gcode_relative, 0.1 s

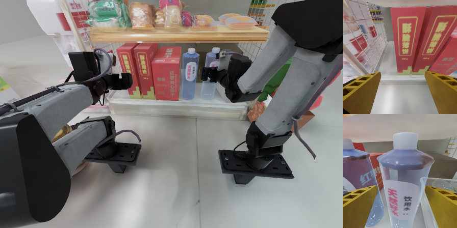R 390 -146 176, 96 27 -2, 27 -96 1, 93. L 264 282 177, 96 0 -29, 1 -100 1, 87. Camera -233 -7 422, 74 9 -66, 10 -100 -2

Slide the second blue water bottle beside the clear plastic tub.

T1 G91 G1 X-15.3 Y-3.8 Z1.2 A0.0 B0.0 C0.0 S93.7
